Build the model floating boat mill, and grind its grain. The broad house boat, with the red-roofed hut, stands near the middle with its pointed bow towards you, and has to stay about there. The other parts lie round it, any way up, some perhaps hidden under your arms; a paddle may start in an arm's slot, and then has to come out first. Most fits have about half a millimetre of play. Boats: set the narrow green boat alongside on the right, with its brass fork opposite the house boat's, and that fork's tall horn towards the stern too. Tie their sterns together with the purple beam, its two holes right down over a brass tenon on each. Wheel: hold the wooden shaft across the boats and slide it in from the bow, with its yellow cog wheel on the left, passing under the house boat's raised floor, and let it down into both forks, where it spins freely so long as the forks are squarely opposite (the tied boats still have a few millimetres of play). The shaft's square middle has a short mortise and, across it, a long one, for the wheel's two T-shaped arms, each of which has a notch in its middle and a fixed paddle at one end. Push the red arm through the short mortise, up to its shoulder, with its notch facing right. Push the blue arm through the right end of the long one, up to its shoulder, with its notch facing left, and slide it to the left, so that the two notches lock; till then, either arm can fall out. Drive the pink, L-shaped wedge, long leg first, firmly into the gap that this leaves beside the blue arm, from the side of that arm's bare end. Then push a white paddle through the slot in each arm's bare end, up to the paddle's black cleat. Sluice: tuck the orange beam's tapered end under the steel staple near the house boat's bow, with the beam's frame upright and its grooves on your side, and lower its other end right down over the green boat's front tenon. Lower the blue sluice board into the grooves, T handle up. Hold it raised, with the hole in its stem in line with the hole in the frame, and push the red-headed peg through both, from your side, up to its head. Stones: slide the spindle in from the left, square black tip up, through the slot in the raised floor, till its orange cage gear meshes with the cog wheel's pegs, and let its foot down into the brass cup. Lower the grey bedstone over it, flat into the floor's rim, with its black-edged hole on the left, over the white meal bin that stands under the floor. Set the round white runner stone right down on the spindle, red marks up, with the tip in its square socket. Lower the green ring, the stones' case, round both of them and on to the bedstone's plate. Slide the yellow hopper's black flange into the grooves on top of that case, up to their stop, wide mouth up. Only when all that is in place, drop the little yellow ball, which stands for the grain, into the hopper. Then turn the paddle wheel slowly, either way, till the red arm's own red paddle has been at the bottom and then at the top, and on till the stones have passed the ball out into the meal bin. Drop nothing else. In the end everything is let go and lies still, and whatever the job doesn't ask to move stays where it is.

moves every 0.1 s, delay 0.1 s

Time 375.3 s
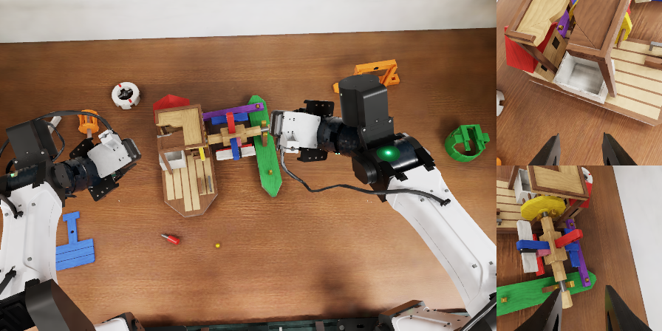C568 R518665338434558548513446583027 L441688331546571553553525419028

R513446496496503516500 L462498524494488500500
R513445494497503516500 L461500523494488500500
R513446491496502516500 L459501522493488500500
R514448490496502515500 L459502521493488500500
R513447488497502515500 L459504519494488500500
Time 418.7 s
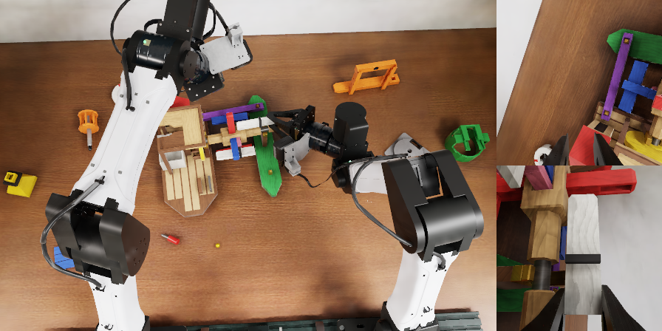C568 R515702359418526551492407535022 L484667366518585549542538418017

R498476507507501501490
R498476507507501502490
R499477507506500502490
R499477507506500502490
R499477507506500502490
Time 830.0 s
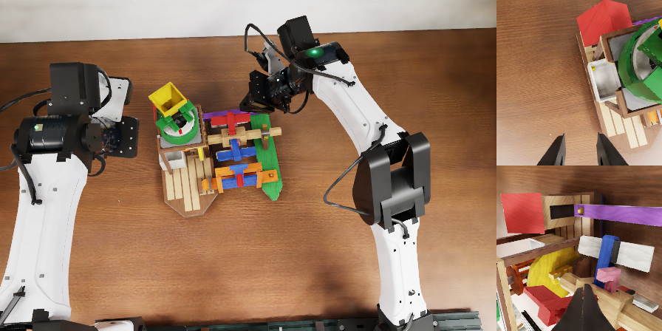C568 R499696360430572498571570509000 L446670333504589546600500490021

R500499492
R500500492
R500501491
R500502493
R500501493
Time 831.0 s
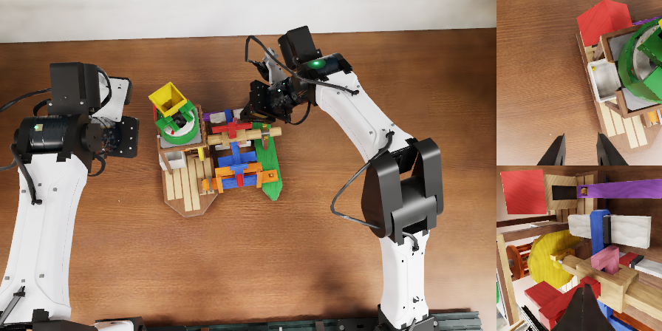C568 R499695354430571498571570510000 L446670333504589546600500490021

R501499494
R501500493
R501501494
R501501494
R501501493
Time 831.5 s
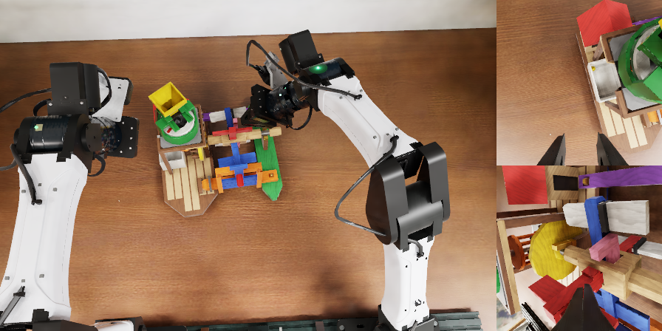C568 R499694351430571498571570510000 L446670333504589546600500490021

R501502493
R501502493
R501502493
R502502494
R501502497
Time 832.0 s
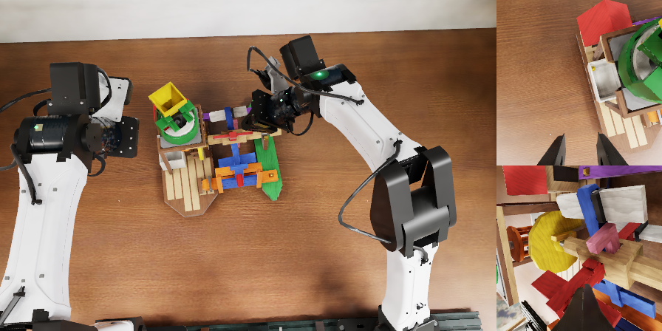C568 R500694348430571498571570510000 L446670333504589546600500490021

hold
R500502500
R500502500
R500502500
R501502500
R501502500
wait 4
R508494502
R515486504
R525478504
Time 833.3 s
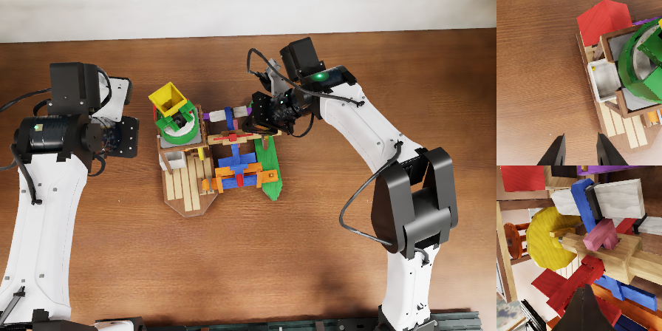C568 R501695346431573495572569507000 L446670333504589546600500490021

R531467508504500502500
R539456506507500503540
R542451500508499504540
R544450492508497504532
R544451487507497505511
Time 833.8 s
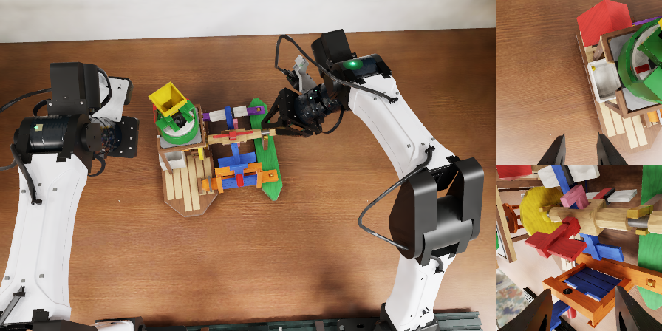C568 R517684342433574494574567502045 L446670333504589546600500490021

R528464494508496505505
R512477502508496505500
R502488505506497504500
R499491504503497504500
R499492504502498503500
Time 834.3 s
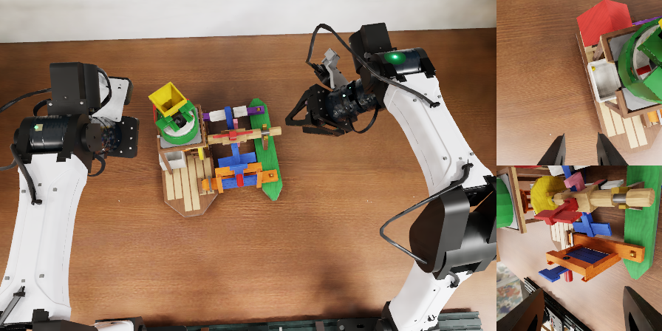C568 R525677340432573497573568506049 L446670333504589546600500490021

R499492504502498503500
R499492505502499503500
R499491505502499504500
R499491505502499503500
R499492505502499503500
R499492505502499503500
R499492505502499503500
R499491505502499503500
R499492505502499503500
R499494504502499503500
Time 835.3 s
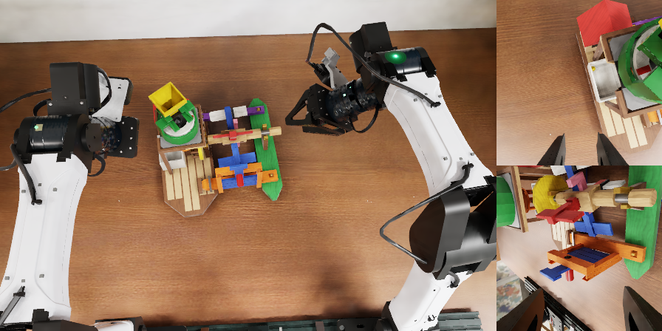C568 R525677340432573497573568507049 L446670333504589546600500490021

R500495503501499503500
R500496503501499503500
R500496503
R499496503
R499496503
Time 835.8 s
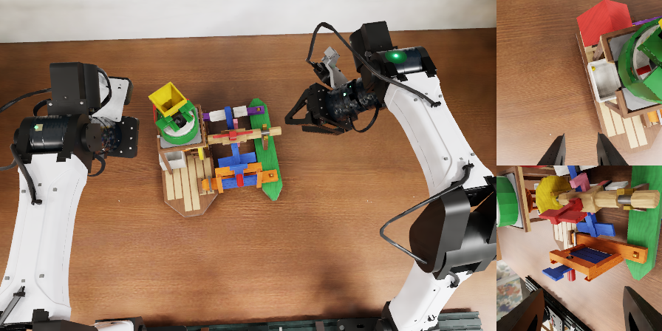C568 R525676340431573497572569508049 L446670333504589546600500490021

R500496503
R500496503
R500496503
R500496503
R500496503
R499496503
R499497503
R500500502
R500501502
R500501502
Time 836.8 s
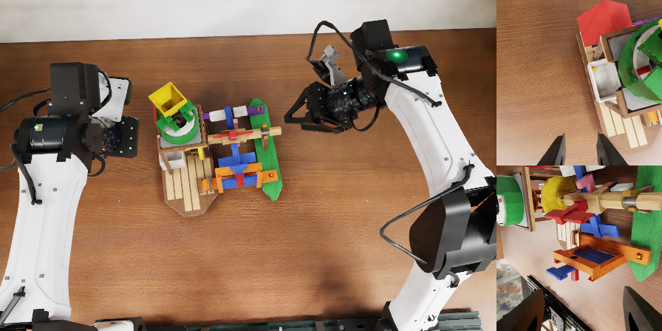C568 R524675340430572497571570510049 L446670333504589546600500490021

R500501502
R500501502
R500501502
R501502502
R501503501
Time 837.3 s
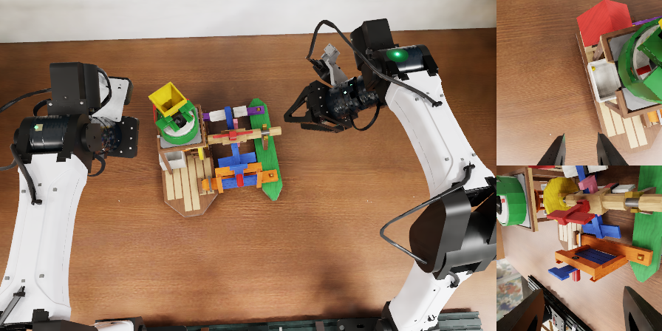C568 R524674340430571498571570510049 L446670333504589546600500490021

done
